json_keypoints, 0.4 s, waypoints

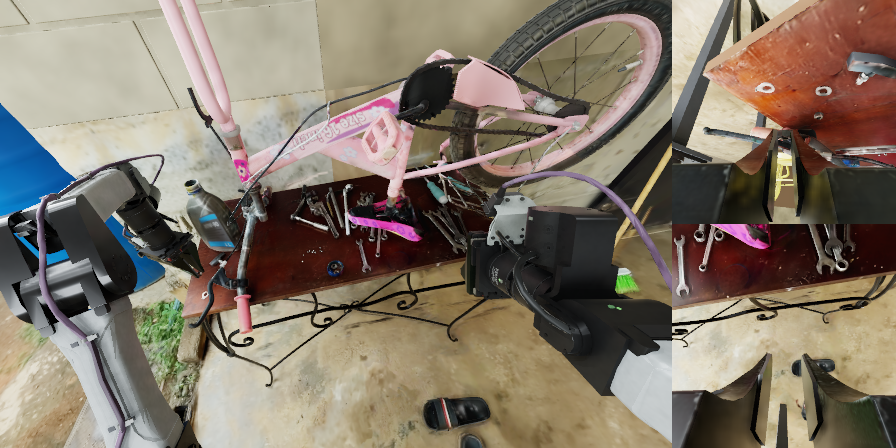R 343 -190 151, 81 12 -57, 15 -99 0, 26. L 347 411 67, -10 -15 -98, 96 -28 -6, 12. Camera 54 -2 558, 68 14 -72, 13 -99 -7
{"right": {"points": [246.2, -205.1, 219.6, 339.9, -167.6, 150.7, 346.8, -213.2, 150.7]}, "left": {"points": [359.9, 429.1, 185.0, 362.7, 406.4, 66.1, 332.2, 415.4, 67.9]}}

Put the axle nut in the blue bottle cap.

{"right": {"points": [246.1, -205.1, 219.4, 339.8, -167.5, 150.5, 346.6, -213.3, 150.4]}, "left": {"points": [334.3, 319.6, 281.7, 360.8, 362.8, 172.1, 333.9, 368.0, 171.1]}}
